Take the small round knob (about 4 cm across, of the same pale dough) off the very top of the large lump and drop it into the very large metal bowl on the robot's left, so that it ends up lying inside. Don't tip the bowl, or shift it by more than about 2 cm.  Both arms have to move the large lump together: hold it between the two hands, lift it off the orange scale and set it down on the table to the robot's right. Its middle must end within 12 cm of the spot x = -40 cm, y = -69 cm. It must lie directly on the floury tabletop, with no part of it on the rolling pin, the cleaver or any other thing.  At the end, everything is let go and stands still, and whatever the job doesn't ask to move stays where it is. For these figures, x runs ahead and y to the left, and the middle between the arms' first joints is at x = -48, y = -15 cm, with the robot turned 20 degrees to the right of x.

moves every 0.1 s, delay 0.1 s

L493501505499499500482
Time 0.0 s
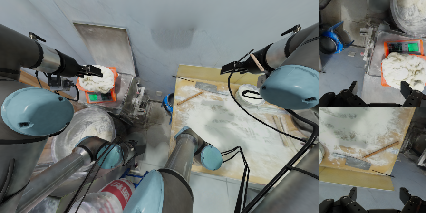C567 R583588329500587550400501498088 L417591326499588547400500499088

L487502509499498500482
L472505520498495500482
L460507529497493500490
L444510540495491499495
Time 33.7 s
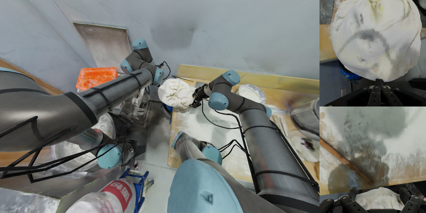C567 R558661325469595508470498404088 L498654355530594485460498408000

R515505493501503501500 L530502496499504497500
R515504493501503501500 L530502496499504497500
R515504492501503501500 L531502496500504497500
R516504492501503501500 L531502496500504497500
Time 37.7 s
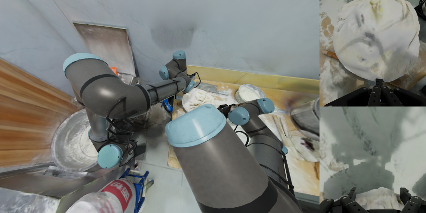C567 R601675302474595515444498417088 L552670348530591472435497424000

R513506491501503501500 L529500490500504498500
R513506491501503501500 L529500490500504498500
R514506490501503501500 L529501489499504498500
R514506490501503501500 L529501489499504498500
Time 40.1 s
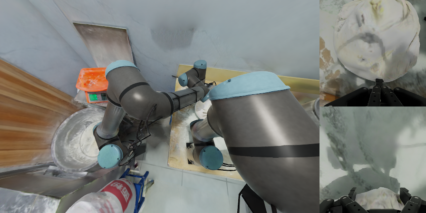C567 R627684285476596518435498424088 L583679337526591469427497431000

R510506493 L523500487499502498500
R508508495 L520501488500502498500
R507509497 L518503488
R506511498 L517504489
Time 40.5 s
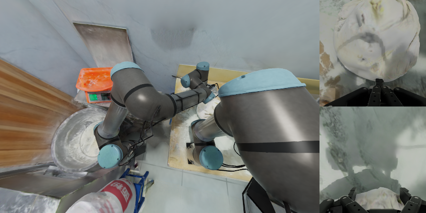C567 R630685283476595518435498424088 L587680335526591468427497432000

R505512498 L516505489
R504511499 L516505490
R503511499 L515505490
R502510499 L514504491
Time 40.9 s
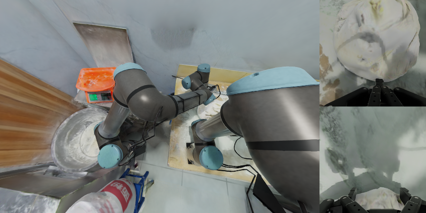C567 R632688281476596518434498424088 L589683334526591469427497432000

R501510499 L513503491
R501509500 L512502492
R500508500 L512502492
R500507500 L511501493
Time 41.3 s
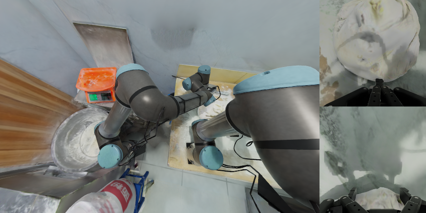C567 R634690281476595518434498424088 L591685333526591468427497432000

R500506500 L511500493
R499506500 L511500493
R499505501 L510499493
R499505501 L510499493
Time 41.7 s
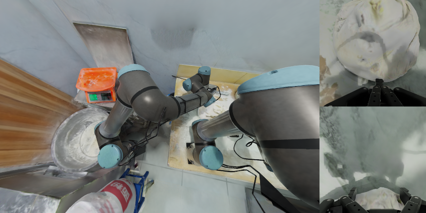C567 R635691280476595518434498425088 L592686332526591468426497432000

R499505501 L510498494
R498504501 L510498494
R498504501 L510498494
R498504501 L509497494
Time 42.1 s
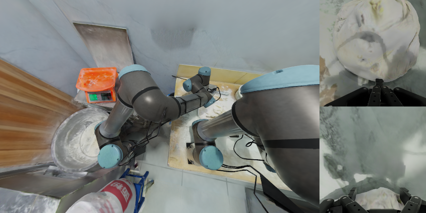C567 R635692280476595518434498425088 L592688332526591468426497432000

R498504501 L509497494
R498504501 L509497494
R498504501 L509497494
R498504501 L509498494
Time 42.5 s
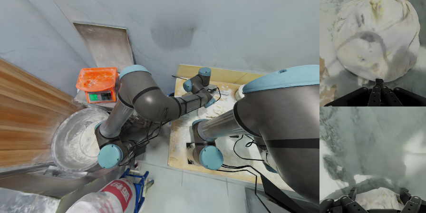C567 R636693280476595518434498424088 L593688332526591468426497432000

R498504501 L510498494
R498504501 L509497494
R498503501 L509497494
R497502502 L508497494
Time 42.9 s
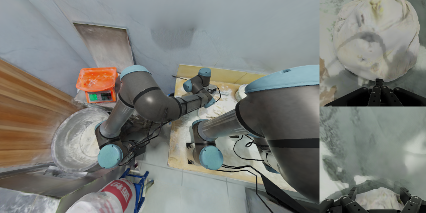C567 R636694279476595518434498425088 L593689331526591469426497432000

R497501502 L507497495
R497501502 L507497495
R497501502 L507497495
R497501502 L507497495
R497501502 L507497495
R497500502 L507497495
R497500502 L506497495
R497500502 L506497495
R497500502 L506497495
R496500502 L506497495
R497500501 L505497495499501498540
R498500500 L505497496499501498540
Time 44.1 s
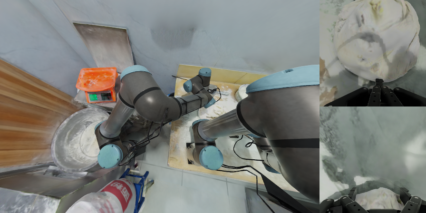C567 R636694279476595518434498425088 L594689331526591469426498432000

R500500498 L504497498499501498540
R501500497 L502497499499501498540
R500500500500500500500 L500500500500500500540
R500500500 L500500500500500500540
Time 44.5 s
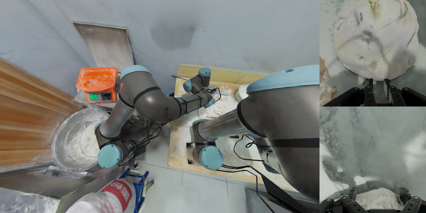C567 R637694279476595518434498424088 L593689332526591468426498432033

R503503498 L499501501500500501540
R503504497 L499501501500500501540
R503504497 L499501502500500500538
R503504497 L499501502500500500525
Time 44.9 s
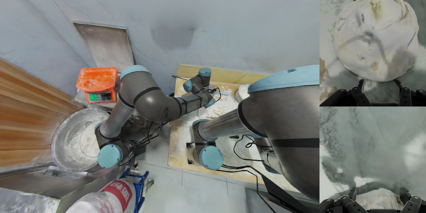C567 R637695278476595518434498425088 L594689331526591468426498432070

R502503498 L499500501500500500510
R502503498 L499500501500500500508
R498503503
R498502503
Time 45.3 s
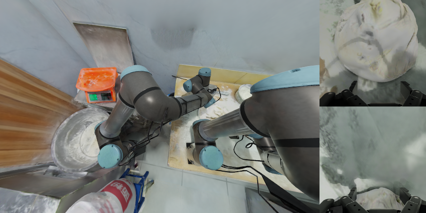C567 R638696278476595518434498424088 L593689332526591468426498433087

R497501503
R497501503
R498501502
R498500501
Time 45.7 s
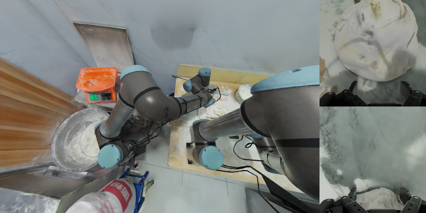C567 R637696278477596518434498425088 L593689332526591468426497433087

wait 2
R502499497 L498498504
R505497493 L495495507
R510491486 L489489514
R516486480 L485483520
R519473476 L480471526
R520461475 L477462531
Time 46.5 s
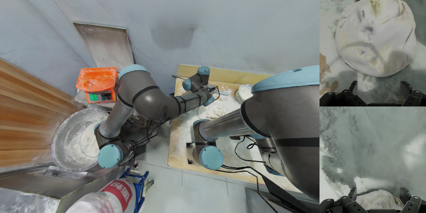C567 R639695275476595518434498425088 L591687334526591468426497433087

R517452478 L477456531
R514446482 L478451529
R511447486 L481452525
R509450489 L484453522
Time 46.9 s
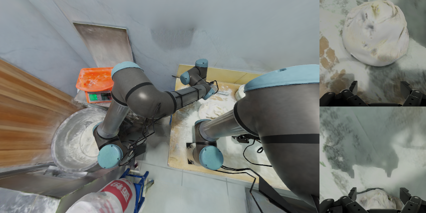C567 R644684270476595518434498425088 L585678341526591468426497433087

R507457491 L487459518
R506462492 L489464515
R504470494 L492471512
R503477495 L494477509
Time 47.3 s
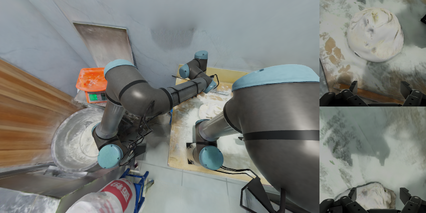C567 R646674268476595518434498425088 L581669346526591468426497433087

R502484497 L496484506
R501490498 L498489504
R501494499 L499492503
R501497499 L500495502
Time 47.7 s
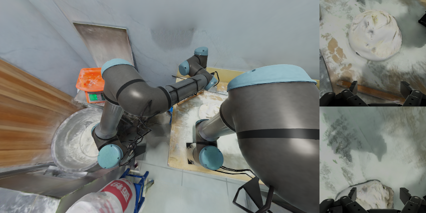C567 R646669267476595518434498425088 L580665347526591468426497433087

L500496501
L500496501
L500497501
L500497501
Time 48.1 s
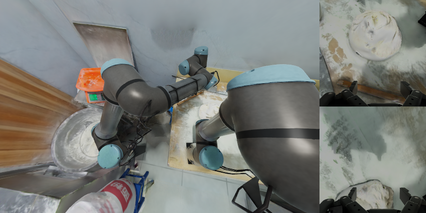C567 R646669267476595518434498425088 L580664348526591468426497433087

L500499500
L500500500
hold
hold
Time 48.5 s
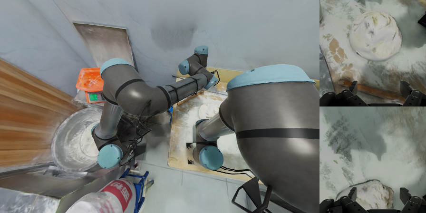C567 R646669267476595518434498425088 L580664348526591468426498433087

hold
hold
hold
hold
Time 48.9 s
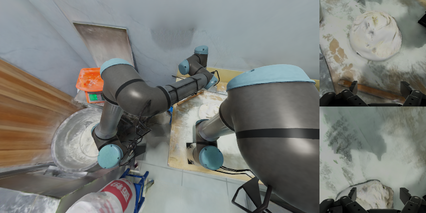C567 R646669267476595518434498425088 L580664348526591468426498433087

hold
hold
hold
hold
